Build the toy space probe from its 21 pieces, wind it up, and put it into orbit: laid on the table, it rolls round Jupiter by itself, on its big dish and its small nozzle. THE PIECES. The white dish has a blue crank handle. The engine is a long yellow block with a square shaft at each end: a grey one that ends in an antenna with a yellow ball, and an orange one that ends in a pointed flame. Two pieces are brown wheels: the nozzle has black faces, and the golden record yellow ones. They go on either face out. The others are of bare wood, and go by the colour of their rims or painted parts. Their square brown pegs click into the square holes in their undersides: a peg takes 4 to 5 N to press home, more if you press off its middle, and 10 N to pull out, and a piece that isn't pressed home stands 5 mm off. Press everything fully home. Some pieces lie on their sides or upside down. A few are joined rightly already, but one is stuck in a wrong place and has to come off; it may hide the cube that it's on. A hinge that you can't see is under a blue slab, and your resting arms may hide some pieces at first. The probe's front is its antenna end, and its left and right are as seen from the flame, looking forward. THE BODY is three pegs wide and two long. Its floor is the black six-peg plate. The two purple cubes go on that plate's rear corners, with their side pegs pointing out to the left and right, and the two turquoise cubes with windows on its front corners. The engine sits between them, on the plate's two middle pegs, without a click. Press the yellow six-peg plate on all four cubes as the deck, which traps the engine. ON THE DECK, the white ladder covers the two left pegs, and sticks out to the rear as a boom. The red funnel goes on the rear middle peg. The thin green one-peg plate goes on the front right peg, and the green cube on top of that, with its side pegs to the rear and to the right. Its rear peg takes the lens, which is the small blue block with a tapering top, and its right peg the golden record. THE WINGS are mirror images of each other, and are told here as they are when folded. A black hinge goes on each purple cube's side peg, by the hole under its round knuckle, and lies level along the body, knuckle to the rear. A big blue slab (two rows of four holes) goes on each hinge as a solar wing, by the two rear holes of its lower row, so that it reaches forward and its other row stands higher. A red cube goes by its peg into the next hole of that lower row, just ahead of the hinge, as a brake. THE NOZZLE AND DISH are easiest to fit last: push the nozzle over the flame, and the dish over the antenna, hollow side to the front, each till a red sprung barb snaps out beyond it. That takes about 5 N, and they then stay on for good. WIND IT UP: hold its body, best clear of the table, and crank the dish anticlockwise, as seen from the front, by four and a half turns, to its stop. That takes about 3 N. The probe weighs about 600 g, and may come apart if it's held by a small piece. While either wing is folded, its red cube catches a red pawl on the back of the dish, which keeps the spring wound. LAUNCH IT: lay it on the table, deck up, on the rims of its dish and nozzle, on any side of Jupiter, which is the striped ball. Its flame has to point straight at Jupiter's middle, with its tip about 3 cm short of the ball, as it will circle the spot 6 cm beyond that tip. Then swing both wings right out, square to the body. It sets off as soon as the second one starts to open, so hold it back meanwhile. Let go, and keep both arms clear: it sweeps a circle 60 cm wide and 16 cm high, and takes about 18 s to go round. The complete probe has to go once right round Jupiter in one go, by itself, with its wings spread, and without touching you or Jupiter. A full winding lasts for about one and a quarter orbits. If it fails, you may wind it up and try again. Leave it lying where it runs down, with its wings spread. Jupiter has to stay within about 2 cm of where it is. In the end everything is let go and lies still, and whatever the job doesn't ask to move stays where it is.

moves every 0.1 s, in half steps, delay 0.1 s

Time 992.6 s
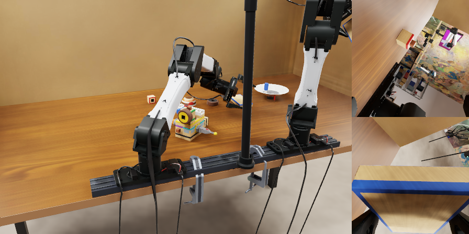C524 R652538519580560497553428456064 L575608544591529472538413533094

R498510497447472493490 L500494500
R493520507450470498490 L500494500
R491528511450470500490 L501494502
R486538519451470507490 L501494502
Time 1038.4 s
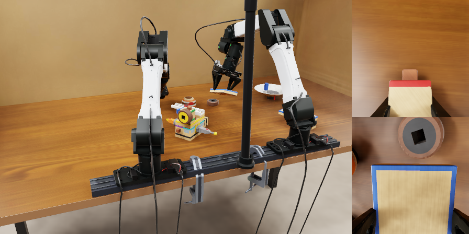C524 R548608567472595485592531523063 L472625587472571564592500540031

R446430445476508529490 L502460499
R446416435474510530490 L507430496503504498490
R445404423469512533490 L513398494508508497490
R449398426470514535490 L521374488511514495490
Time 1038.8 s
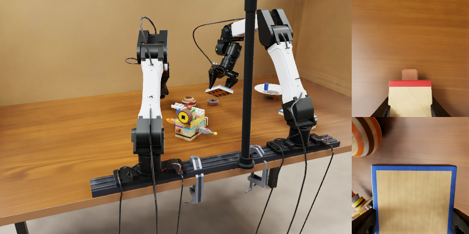C524 R542604557464588469590542513063 L472625585473574562592501539031

R456398428472514534490 L525356488515518494490
R464410433473514528490 L528368481513518494490
R468418432472514526490 L533392463507524493490
R470420431471514525490 L541414450502528492490
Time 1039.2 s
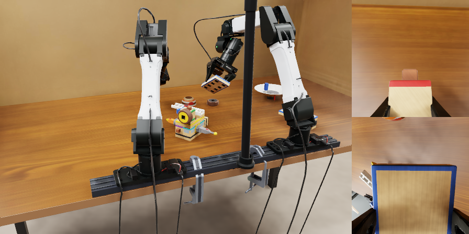C524 R537595547453578459585552501063 L475606585480570568595497532031

R475420435471514525490 L542424445499530491490
R476418436470516527490 L549424440500532490490
R478416435470518527490 L553426435500536490490
R481420440471516525490 L551438436500534490490
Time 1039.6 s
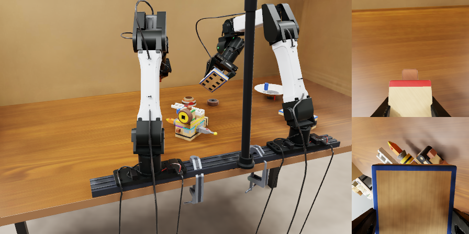C524 R535589539446569452582557489063 L479598579490572569598493520031

R484420441469518526490 L555446431499536488490
R488424440468520527490 L559456423497540488490
R491430448472518524490 L554462427495536489490
R498438451474520525490 L556462426497538488490
